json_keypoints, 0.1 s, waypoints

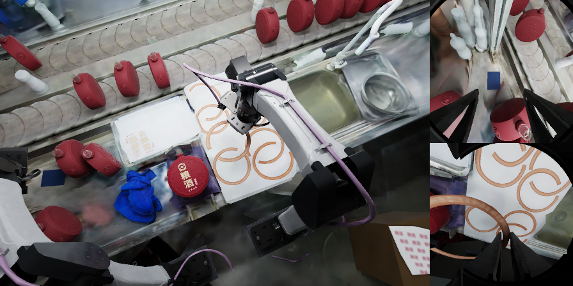R 338 -180 170, 1 -1 -100, 38 -92 1, 13. L 456 488 202, 38 53 -76, 92 -33 23, 73. Camera 151 -3 764, 27 -11 -96, -39 -92 0
{"right": {"points": [337.2, -179.3, 289.5, 331.4, -164.7, 169.4, 344.2, -195.3, 169.6]}, "left": {"points": [410.1, 424.3, 293.1, 498.0, 472.7, 212.5, 413.0, 503.2, 191.5]}}

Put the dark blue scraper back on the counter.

{"right": {"points": [336.5, -180.9, 288.6, 331.4, -166.4, 168.6, 342.8, -194.3, 168.5]}, "left": {"points": [435.9, 453.9, 252.2, 515.7, 500.4, 162.3, 427.2, 527.7, 146.9]}}
